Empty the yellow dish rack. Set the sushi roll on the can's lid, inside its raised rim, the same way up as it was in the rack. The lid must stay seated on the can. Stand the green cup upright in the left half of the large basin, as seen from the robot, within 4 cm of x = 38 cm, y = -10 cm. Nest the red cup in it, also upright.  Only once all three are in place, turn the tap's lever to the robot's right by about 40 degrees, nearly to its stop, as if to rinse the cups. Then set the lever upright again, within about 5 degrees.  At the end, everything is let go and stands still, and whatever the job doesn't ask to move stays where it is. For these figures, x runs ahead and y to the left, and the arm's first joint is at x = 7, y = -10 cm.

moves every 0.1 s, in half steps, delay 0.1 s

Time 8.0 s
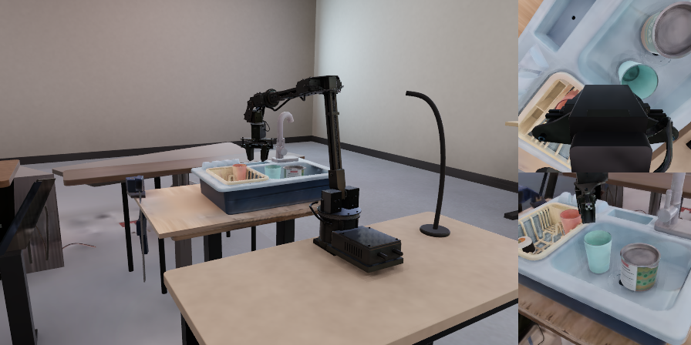C514 R497560537502600501408501539039

R437506486499502504500
R467504491
R486502492
R493500495
R493498495
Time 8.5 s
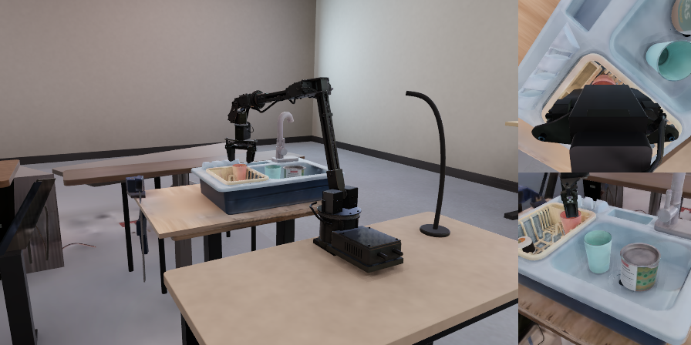C514 R487561536499600502409499541049

R493498495
R493498495
R495498496
R497500497
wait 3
R500510500
R500518500
R501520498
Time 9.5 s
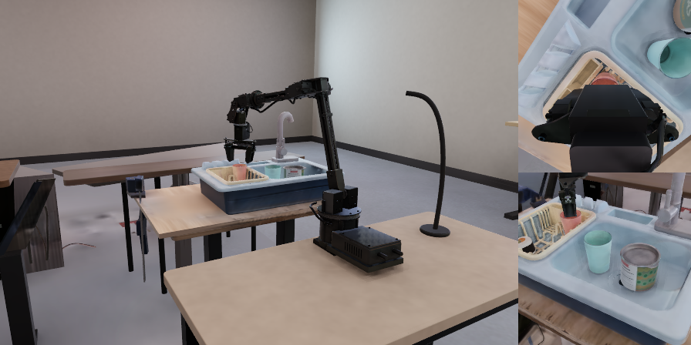C514 R486561535499600501409498541049

R500520500
R500518500
R500518500
R501516498
R501514498498500499500
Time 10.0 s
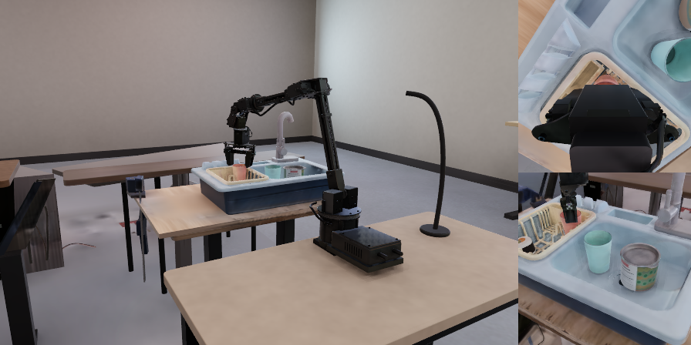C514 R486564535499600502409498541049

R500510500
R500506500
R502504501
R502504501
hold
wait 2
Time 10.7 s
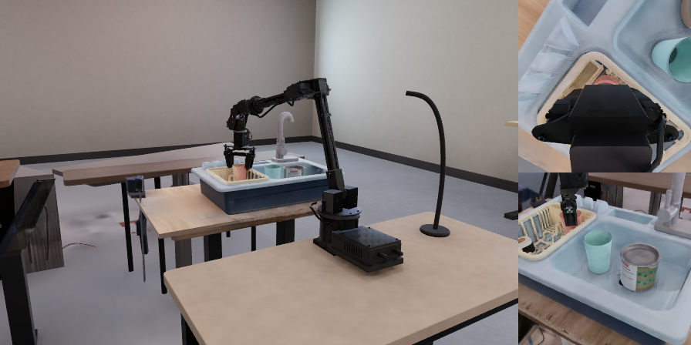C514 R486566535499600501409499541049

hold
hold
R500500500500500500487
R500500500502500501487
R500500500502500501493
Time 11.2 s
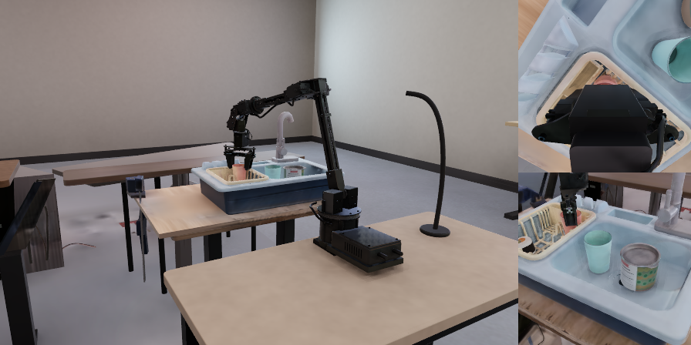C514 R486566535499600501409499541043

R500500500500500500494
R500500500500500500494
R500500500500500500494
R500480500500500500504
R500464500
R509436499500502500500
R514412503502504501500
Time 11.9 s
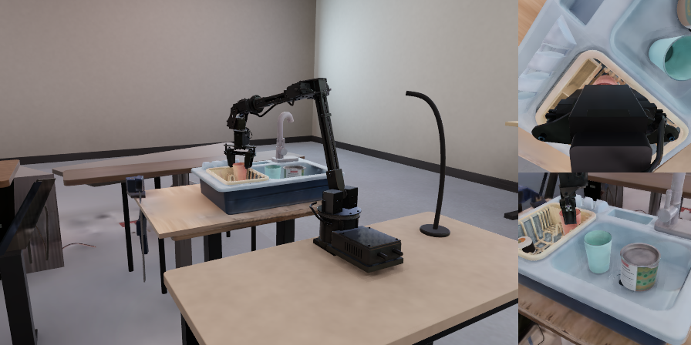C514 R487564534501600499409501541042

R550428505504504501500
R585452508505504504500
R606470509504508501500
R606478509504510501500
R579484507503506503500
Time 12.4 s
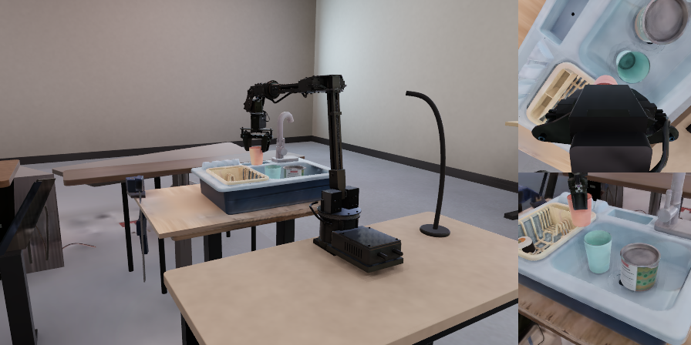C514 R501552535501600499410501543042

R557486507503504503500
R531488504
R514490503
R504492501
R504494501
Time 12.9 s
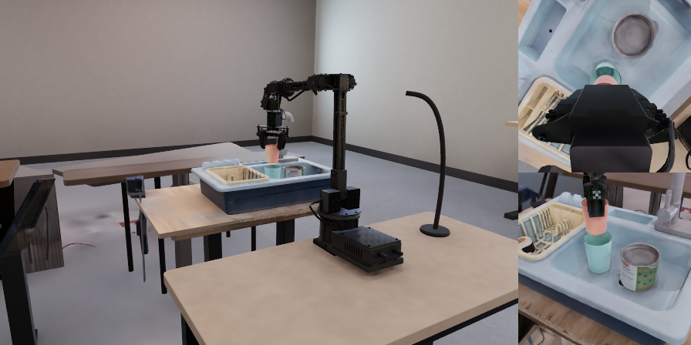C514 R511551536500600500411500545042

R504494501
R504494501
R502494501
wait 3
R501518498
R501536498
R501542498
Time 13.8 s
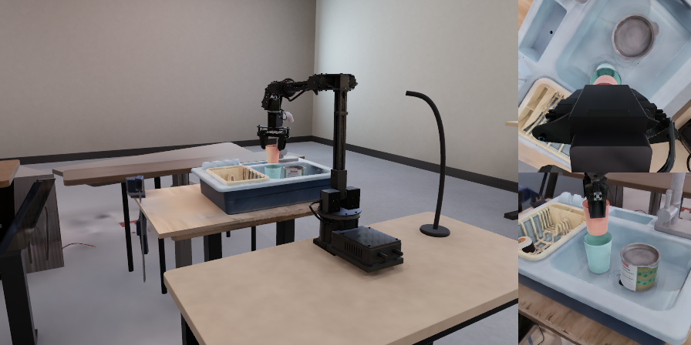C514 R511552536499600501411499545042

R500538500
R500534500
R500528500
R500524500
R498524499
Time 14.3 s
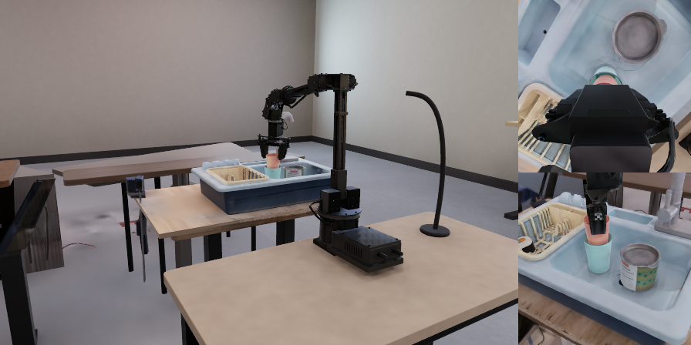C514 R511558536499600502411498545042

R498524499
R500522500
R499522497
R500522500
R500518500
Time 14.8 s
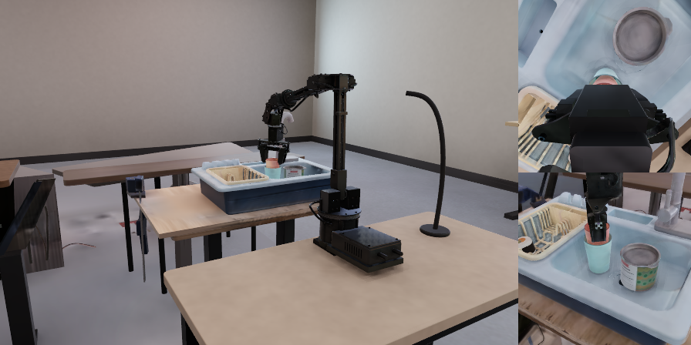C514 R511562536498600503411498545042

R500512500
R498508499499502497514
R500510500499502497508
R500508500498500499506
R498508499
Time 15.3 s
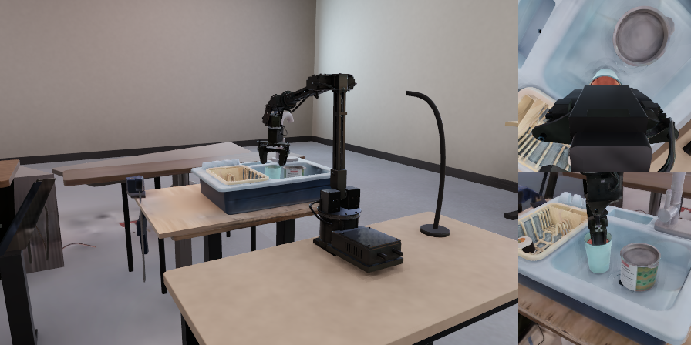C514 R511563536499600502411498545049

R499508497
R500504500
hold
hold
hold
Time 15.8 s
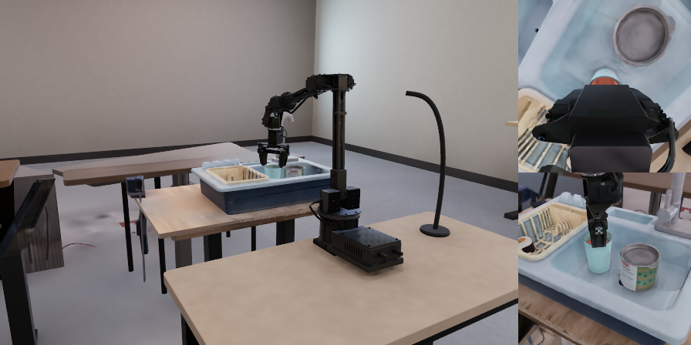C514 R511564536499600501411499545049

hold
R487492489
R475484477500502500500
R450484452
R428488431500500500500
R417490416
R415492415500496500500
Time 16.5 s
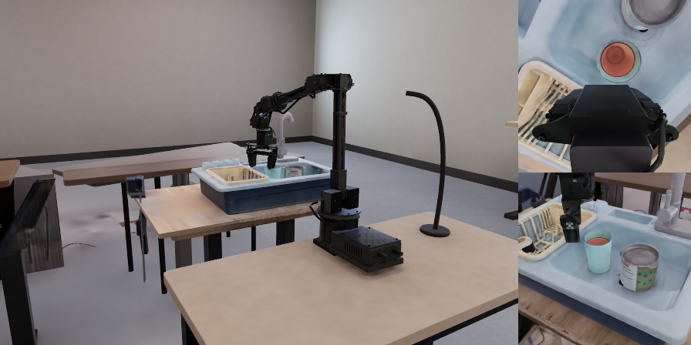C514 R501563527499600500413499549049

R419494417
R421494417500496500500
R439496437501496498493
R456498453501496498493
R479498477
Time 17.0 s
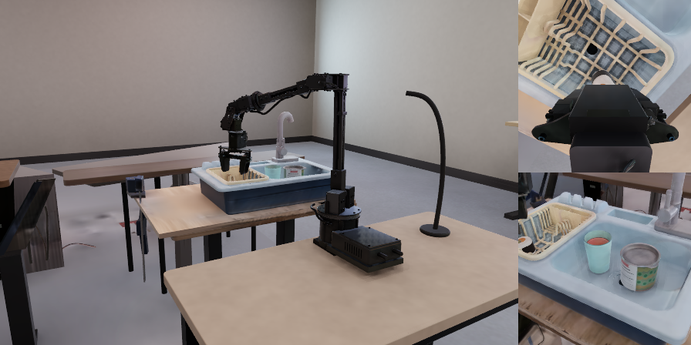C514 R483563509498600499413499550045

R493500491
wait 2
R511506511
R522516521
R519530518
R514536514501500498500
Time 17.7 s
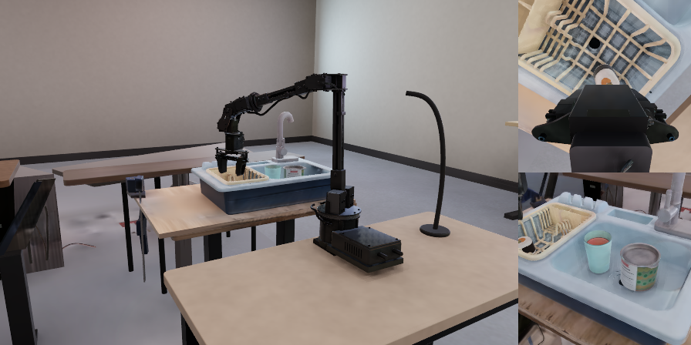C514 R482564508498600500413498549043

R510532508
R509528506
R507522505
R505520504
R504518501
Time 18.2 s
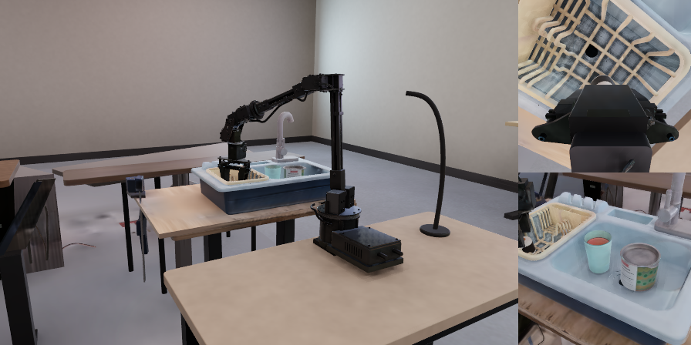C514 R484571510498600500413498549043

R506518502
R503516503
R503516503
R506512502
R506506502
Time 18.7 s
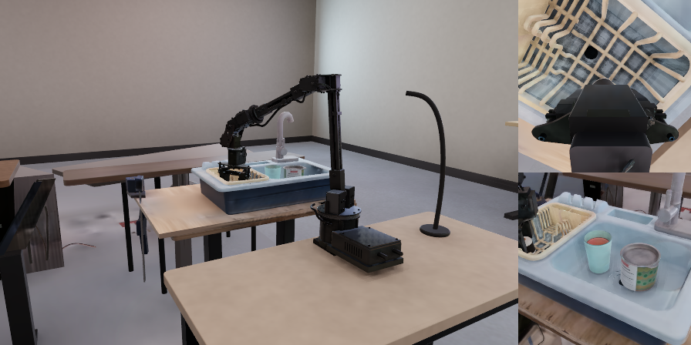C514 R483574510498600500413498549043

R504502501500498500484
R505502504500498500484
R503502503501500498491
R503502503500500500493
R504500501500500500494
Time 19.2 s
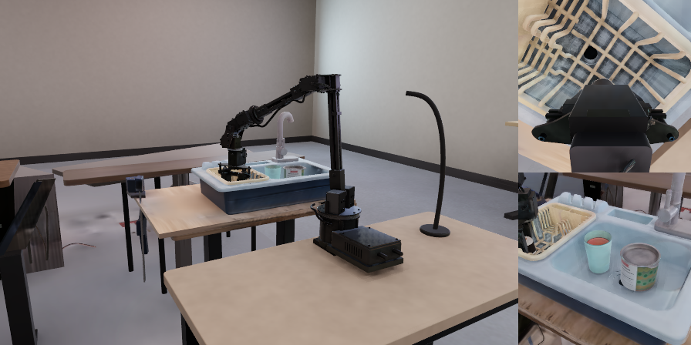C514 R484574510498600500413498549033

R504502501500500500494
R501500503500500500504
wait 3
R502476501
R502452501
R498462499
R492478499
R495490496
R495490496
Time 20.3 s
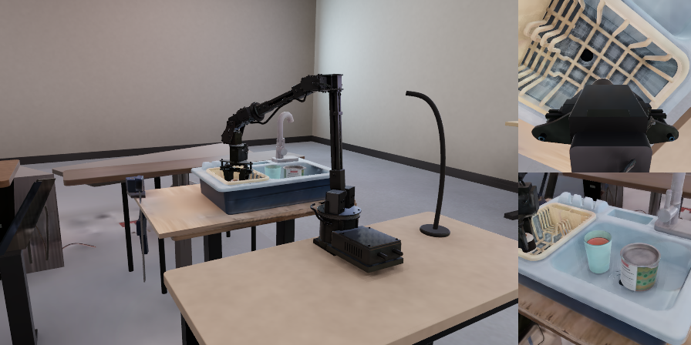C514 R485572510501600498413501549033

R494490498
R494490498
R495492496
R497494497
R498496499
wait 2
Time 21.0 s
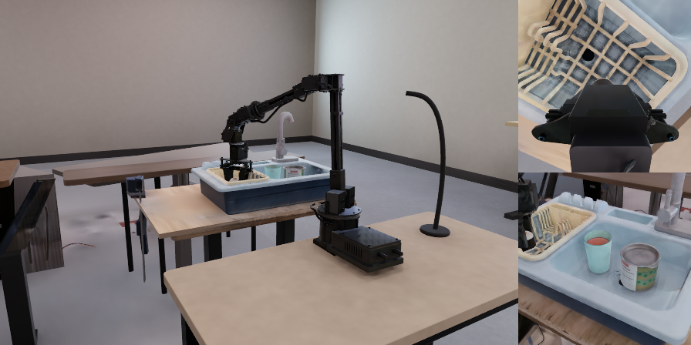C514 R485571510500600499413500549033

hold
R500478500500498500500
R500456500500496500500
R521438523501480503500
R547430544501464503500
R569446566503472503500
R585468579502480501500
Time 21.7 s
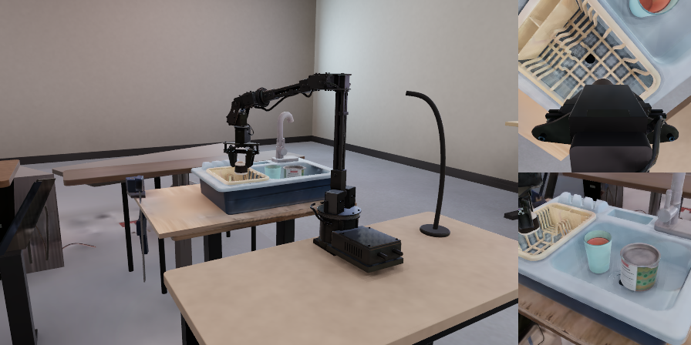C514 R490558515500600499404501528033

R593486581500486500500
R592494583502490501500
R594500582500492500500
R593506581498492499500
R591516579496486500500
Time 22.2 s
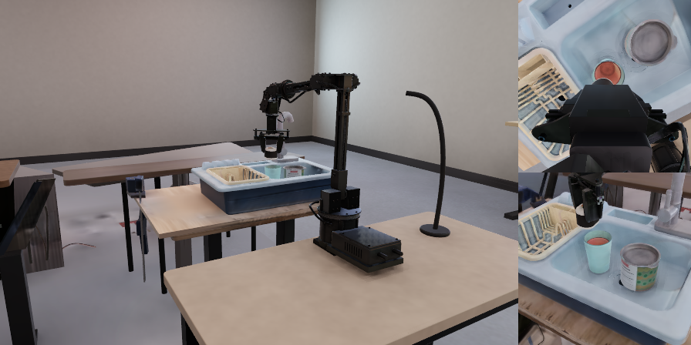C514 R512553535499600503400499509033

R589526576496482500500
R563534553496484499500
R538542530496484499500
R515530512497490501500
R505516504
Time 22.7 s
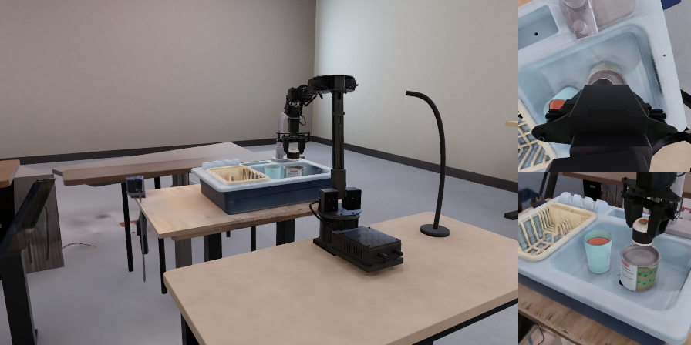C514 R527557548500600502400500491033

R499510502
R499508502
R501508503
R501508503
R501508503
R500504500
hold
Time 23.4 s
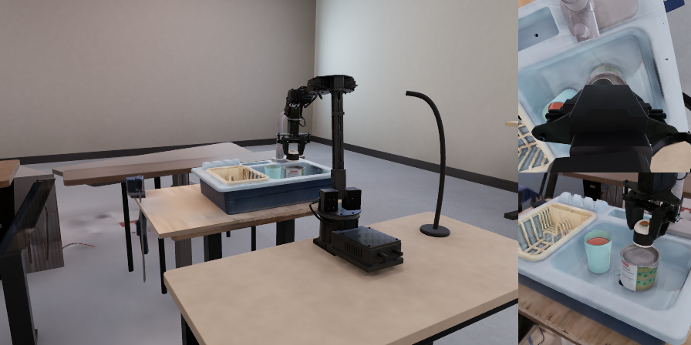C514 R527558548499600502400500490033

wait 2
R501512496
R503520493
R504520489496500499500
R502514494
R501512498
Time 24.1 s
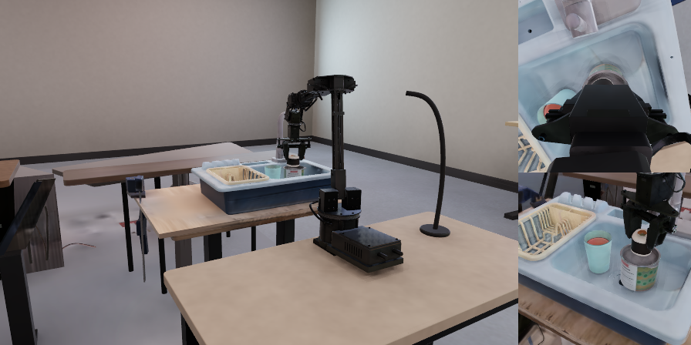C514 R528562547500600501400500490033

R501512498
R501510498
R501510498
R500512500
R502508501
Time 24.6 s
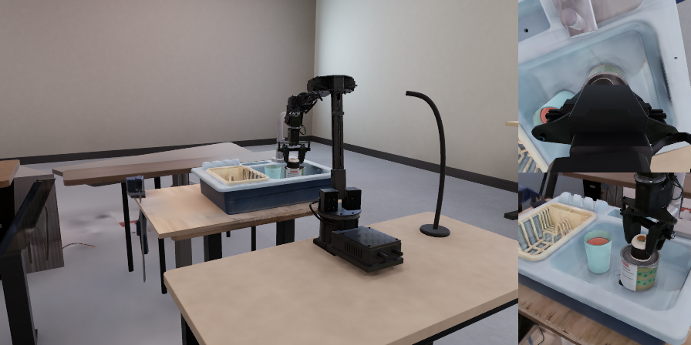C514 R528564547500600501400500490033

hold
R500504500501498498514
R500504500501498498514
R501504498498500499509
hold
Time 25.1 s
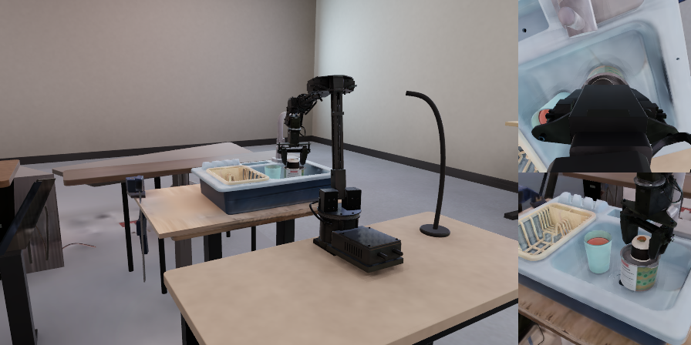C514 R528565547500600501401500490045

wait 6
R500480500514494503500
R499462502528488507500
R494450515539486509500
R491442529549484511500
R484454541549482513482
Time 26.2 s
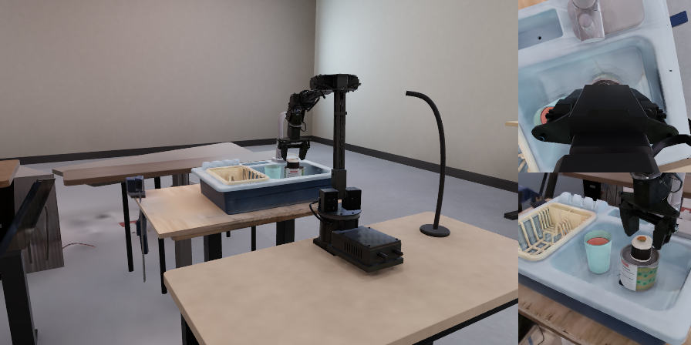C514 R527560550495598520402499480045

R478462550549484513482
R479470554542486512489
R480476550537486510500
R486486542521494506500
R489496532506500502500
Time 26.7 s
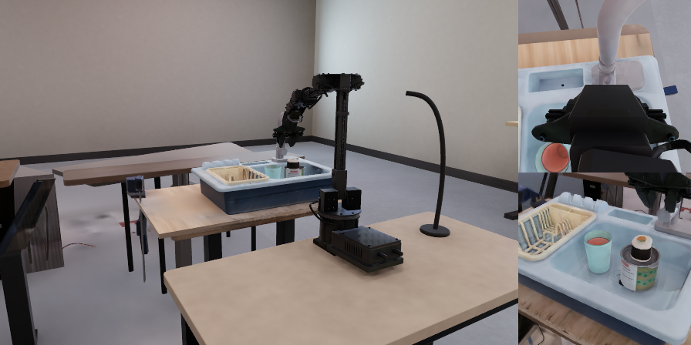C514 R522552562481583553406500465028

R492502525
R493504517
R496502509
R498500506
hold
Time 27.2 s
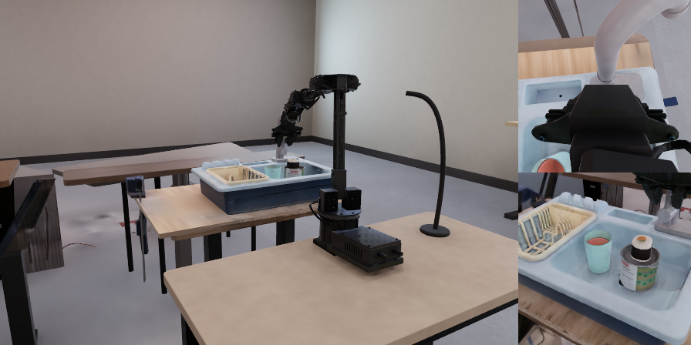C514 R521553566480582554406500465028

R497498501
R497498501502500501472
R497498501502500501472
R498498499499502502486
R498498499500500500491
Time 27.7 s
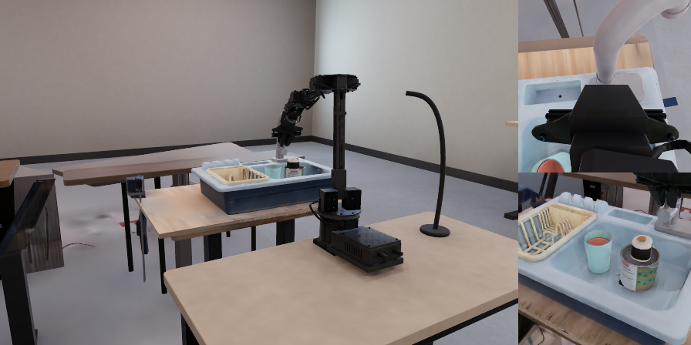C514 R521553566481582554406501465009

R500500500500500500491
R500500500500500500491
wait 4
R499500502498500510491
R501498503495500517491
R506502502489502528491
R509502504486502535491
R513502505487504538491
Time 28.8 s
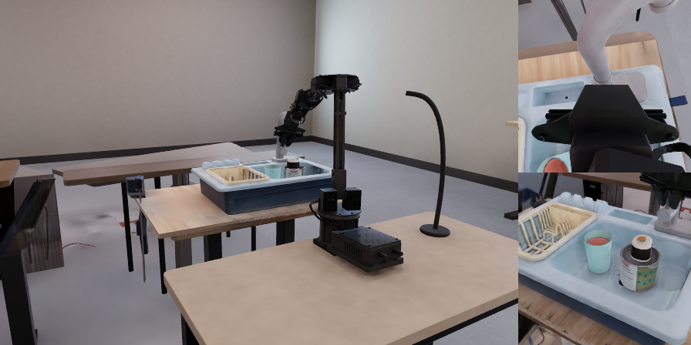C514 R521553567469581550407485466009

R513502505487504538491
R515502506486502535491
R514504508486502535491
R512506507485502537491
R511506504485502537491
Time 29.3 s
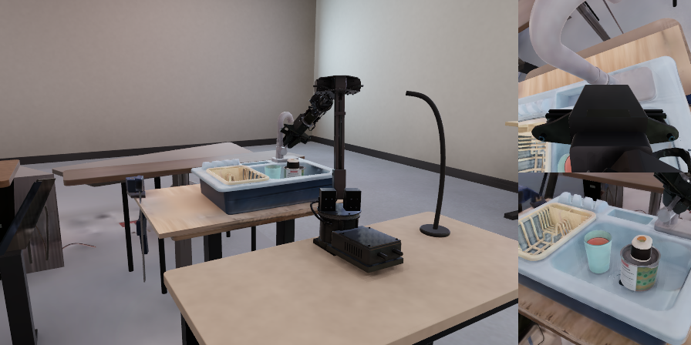C514 R523553567443572540418451470009

R509506504488502530491
R509506506491502522491
R505504504496502511491
R503504503
hold
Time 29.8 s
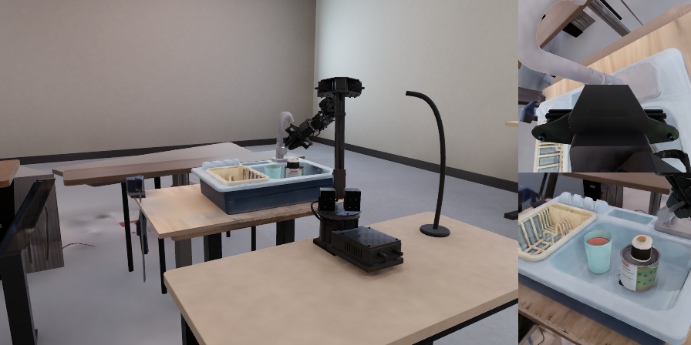C514 R524554568430562535429435474009

hold
R498502499501500492491
R499502497504500484491
R496498499510502474491
R494494498514502465491
R492492499517500462491
R490492498517500462491
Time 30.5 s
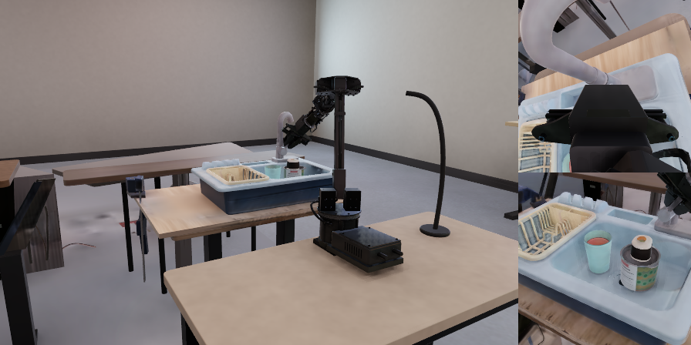C514 R523553567443572540418451470009

R488492497517500462491
R488494497516500463491
R488494497516500463491
R487492499516500463491
R487492499515498474491
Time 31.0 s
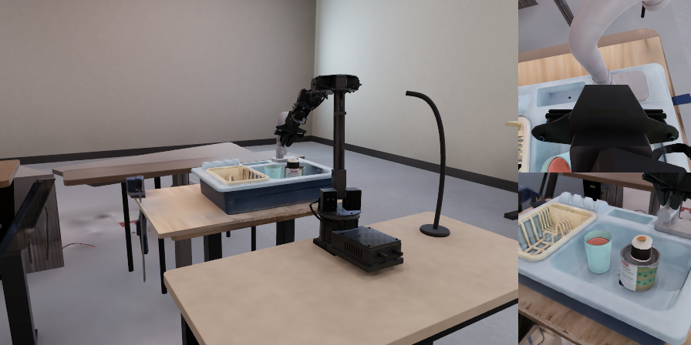C514 R521553567470582549407486466009

R488496497512498481491
R494496500508500490491
R496494500
R501496503
R501496503
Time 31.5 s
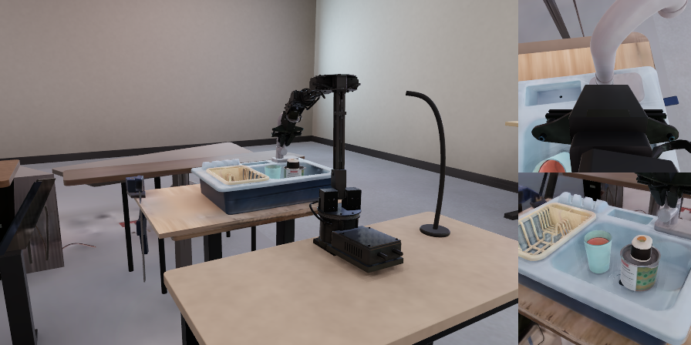C514 R521553566480582553406499466009

R501496503
hold
R501496503
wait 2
R500498500501500498519
R500500500501500498519
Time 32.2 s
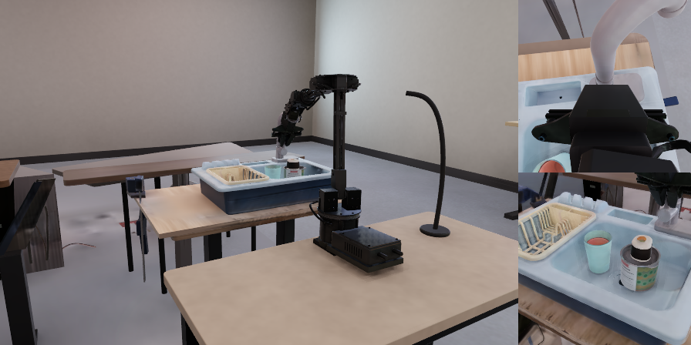C514 R521553567480582554406499467011

R499502497498498499514
hold
hold
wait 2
R505496487500500500523
R510490474500500500523
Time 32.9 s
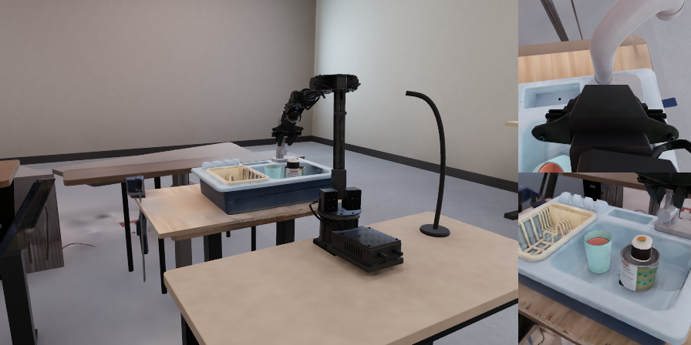C514 R521553567480581555406500467032

R515476456500500500512
R519458445
R520448443
R522444449
R520452461
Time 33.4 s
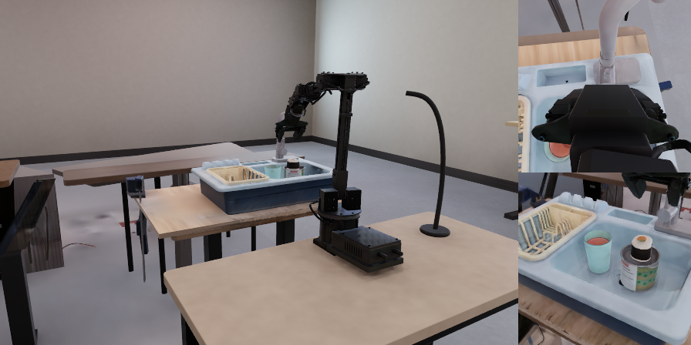C514 R524546556480582554406500466049

R514464471
R508484484
R505494493
R503500497
hold
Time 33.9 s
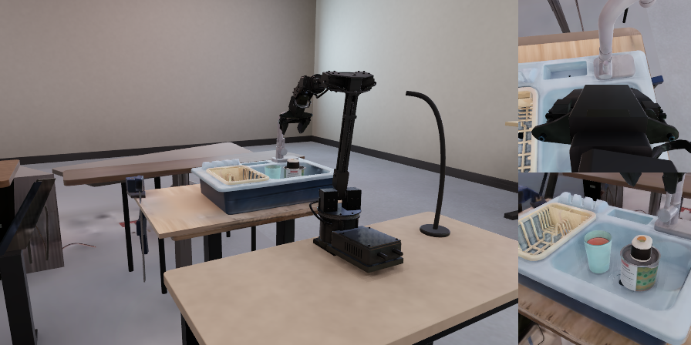C514 R526540551480581555406500466049

hold
R503500497
hold
hold
hold
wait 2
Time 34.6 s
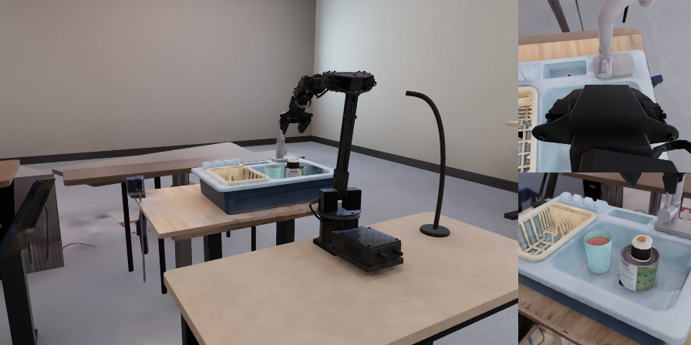C514 R526540551481581555406500466049

hold
hold
hold
hold
hold
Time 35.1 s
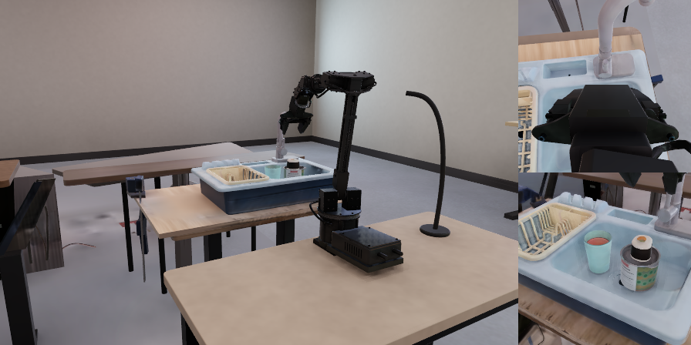C514 R526540551480581555406500466049

hold
hold
hold
hold
hold
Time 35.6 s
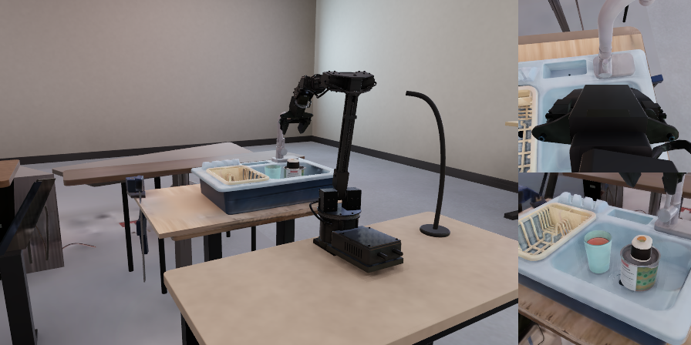C514 R526540551480581555406500466049

done
